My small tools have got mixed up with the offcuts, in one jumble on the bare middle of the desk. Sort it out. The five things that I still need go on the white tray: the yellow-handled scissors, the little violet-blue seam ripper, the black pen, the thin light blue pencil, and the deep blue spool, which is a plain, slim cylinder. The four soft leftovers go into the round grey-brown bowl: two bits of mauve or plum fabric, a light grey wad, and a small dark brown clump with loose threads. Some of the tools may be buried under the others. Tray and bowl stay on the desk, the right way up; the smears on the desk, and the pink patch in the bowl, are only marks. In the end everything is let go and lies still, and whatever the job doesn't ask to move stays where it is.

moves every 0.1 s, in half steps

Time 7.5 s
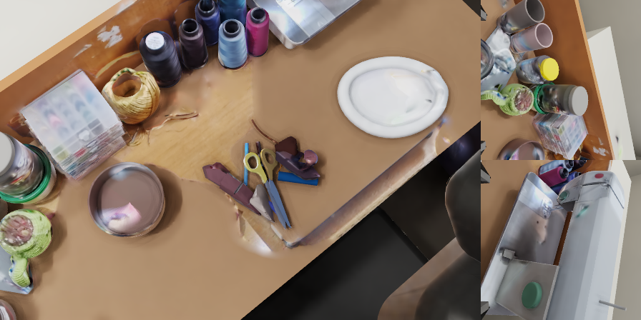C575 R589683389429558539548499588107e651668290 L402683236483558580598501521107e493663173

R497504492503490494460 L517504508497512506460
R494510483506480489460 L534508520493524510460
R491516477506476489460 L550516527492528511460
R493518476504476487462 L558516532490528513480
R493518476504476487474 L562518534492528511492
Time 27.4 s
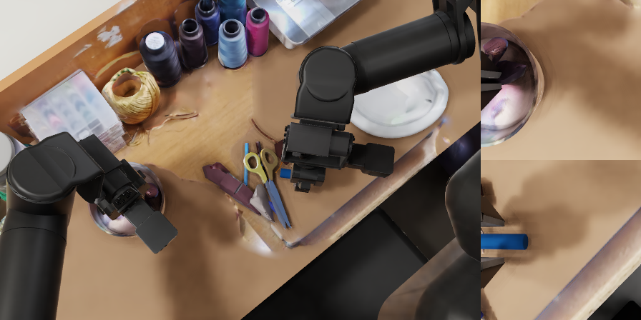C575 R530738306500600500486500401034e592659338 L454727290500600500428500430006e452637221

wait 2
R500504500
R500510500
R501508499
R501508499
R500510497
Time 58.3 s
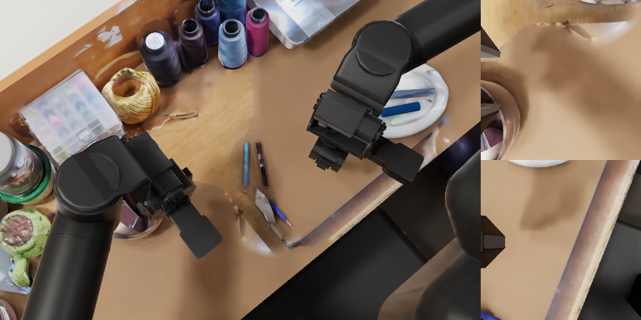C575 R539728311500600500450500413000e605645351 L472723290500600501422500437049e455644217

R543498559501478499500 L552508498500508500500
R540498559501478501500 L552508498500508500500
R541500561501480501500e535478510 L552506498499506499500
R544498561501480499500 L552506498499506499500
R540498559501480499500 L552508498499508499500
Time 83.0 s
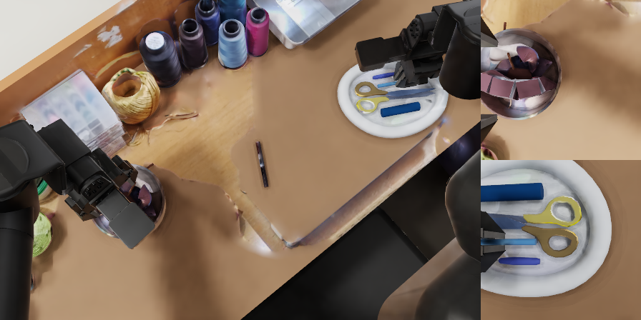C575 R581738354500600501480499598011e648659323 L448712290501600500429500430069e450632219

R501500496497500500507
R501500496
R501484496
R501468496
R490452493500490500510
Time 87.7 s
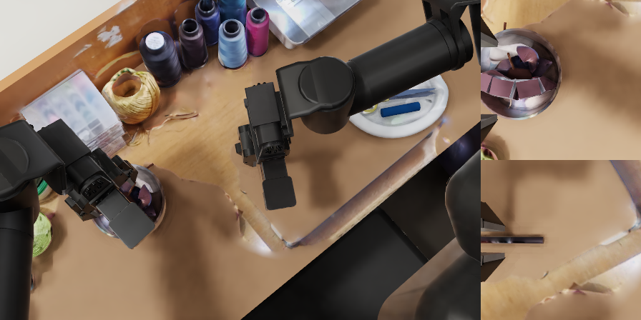C575 R511734313500600500402500482023e591659338 L448712290501600500429500430069e450632219

R504542499
R504532499
R501516499500498500477
R501508499500498500477
R500502500500500500487
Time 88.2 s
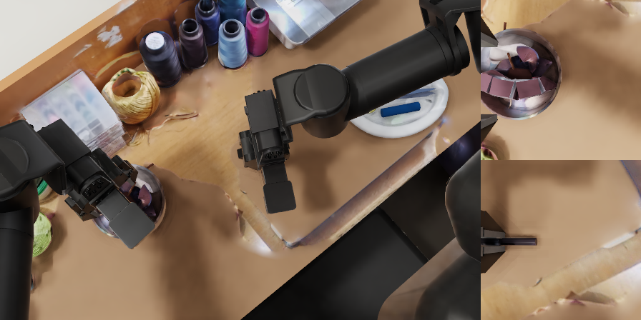C575 R511741313500600500402500481009e590660336 L448712290501600500429500430069e450632219

R500502500500500500492
R500488500500500500492
R500472500500500500492
R504450504501508499492
R509436508501514499492
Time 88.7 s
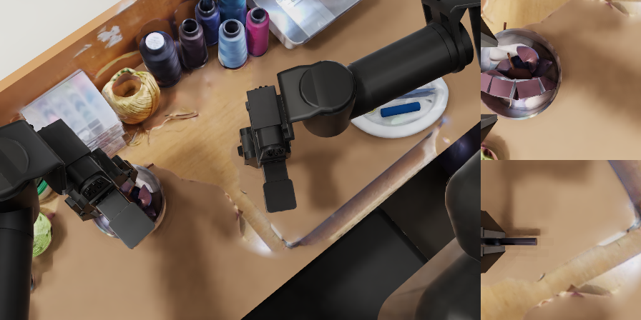C575 R511734312500600500401500484009e592660337 L448712290501600500429500430069e450632219

R524448518500524500492
R543464531500534500492
R560484534500536497492
R561494532500536497492
R562500534499536499492
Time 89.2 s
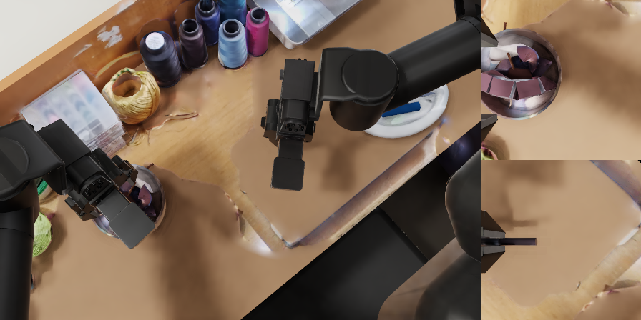C575 R522728321499600501401499514009e604660339 L448712290501600500429500430069e450632219

R564500532497536497492
R564500535499536499492
R562498534499536499492
R562500534499536499492e550490504
R558498535499536499492e547488504
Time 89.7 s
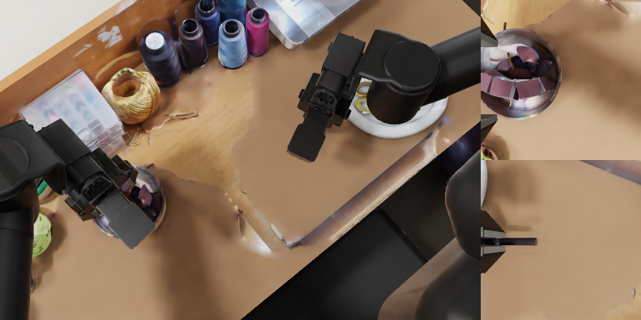C575 R538728330500600500411500546009e619659339 L448712290501600500429500430069e450632219

R557498537500536500492
R558500535500538500492
R558500535500536500492
R558500535500536500492
R558498535500538500492
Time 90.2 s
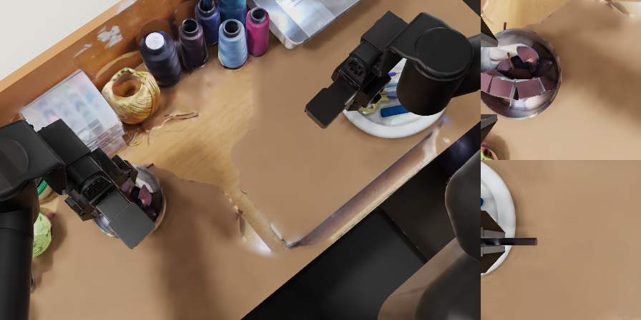C575 R553728340500600501432500573009e630657338 L448712290501600500429500430069e450632219

R558498535500536500492
R557500537500536500492
R558500538500538500492
R560498537500538500492
R560498537500536500492
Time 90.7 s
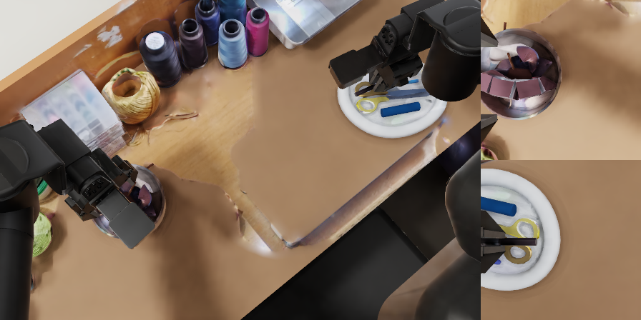C575 R566728348501600500457500590009e640655335 L448712290501600500429500430069e450632219

R557504537500536500492
R557508537500538500492
R545528528500526500492e522518460
R533546518500512500492e514526458
R520550503497506500492
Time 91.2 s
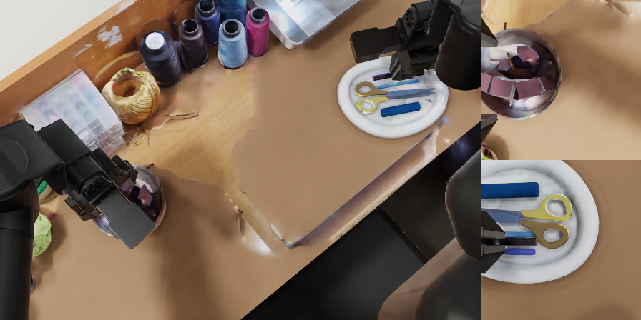C575 R578734356500600501480499598009e646658327 L448712290501600500429500430069e450632219

R510540501
R503520500499500499514
R501504499499500499509
R500498500500500500506
hold
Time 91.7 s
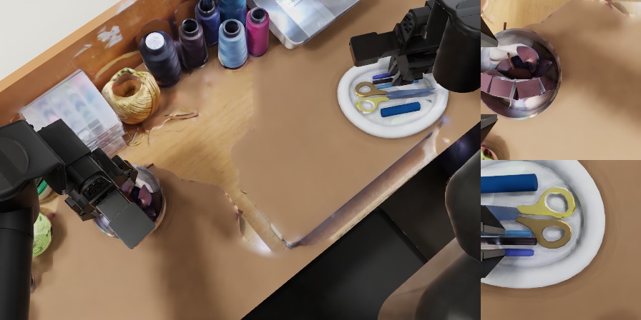C575 R579738356500600500480500598017e646659325 L448712290501600500429500430069e450632219

R500484500
R500468500e504496501
R500460497497490500500e511486506
R500460494497480500500
R503462494500470500540
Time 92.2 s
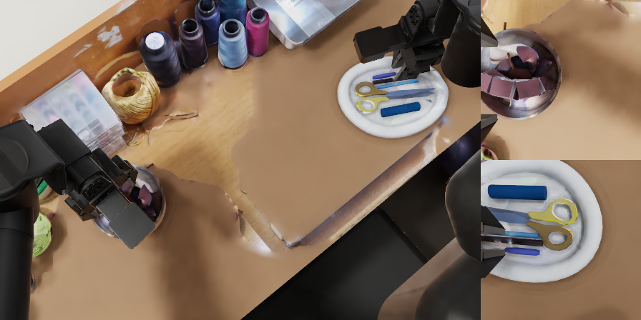C575 R579730357500600501470499595023e649655327 L448712290501600500429500430069e450632219

R501468490500464500540
R506472483499462499540
R507472482497462497522
R506474480497462497511
R506474480499462499500
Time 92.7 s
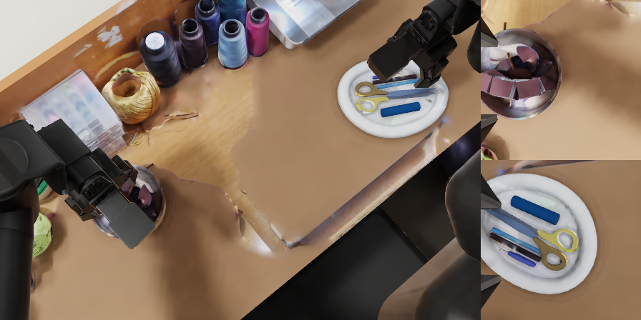C575 R579723354500600501441499581069e654646331 L448712290501600500429500430069e450632219

R506476480499462499500
R504474484500462500500
R501484493500480500500
R503494500
hold
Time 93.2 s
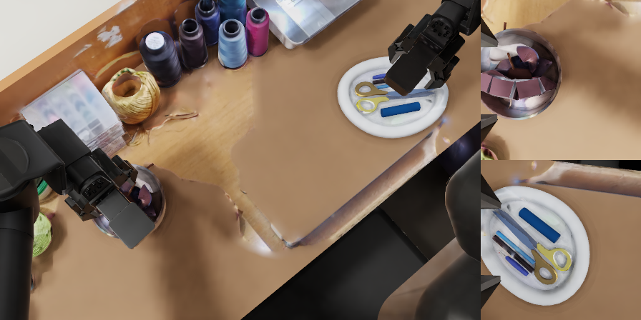C575 R580719350501600500424500565070e657639334 L448712290501600500429500430069e450632219

hold
hold
hold
hold
hold
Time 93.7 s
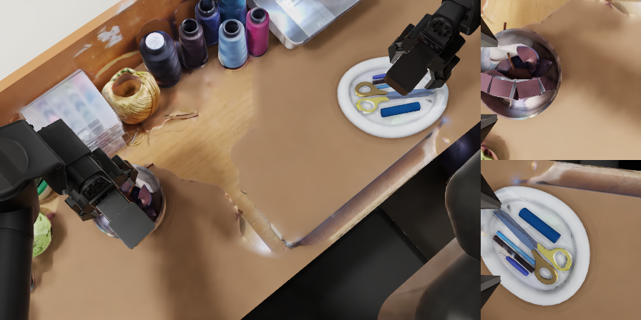C575 R580719350501600500424500565070e658639334 L448712290501600500429500430069e450632219

hold
hold
hold
hold
hold
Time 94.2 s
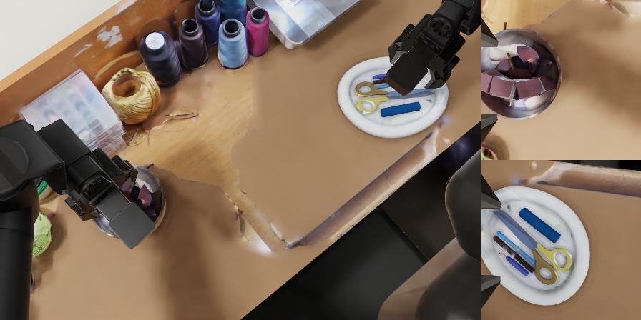C575 R580719350501600500424500565070e658639334 L448712290501600500429500430069e450632219

done
